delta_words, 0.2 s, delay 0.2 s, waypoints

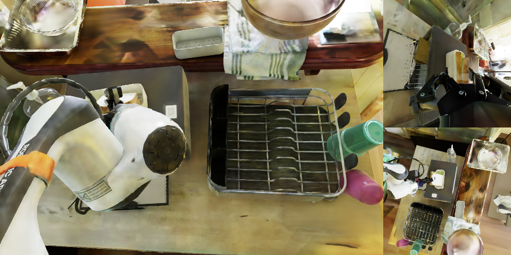R -254 588 315, -54 66 53, -8 -66 74, 55. Camera 871, -9 91 41, 99 10 0

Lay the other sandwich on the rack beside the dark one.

R down 3 away 12 tipaway 1 cw 1 close 41
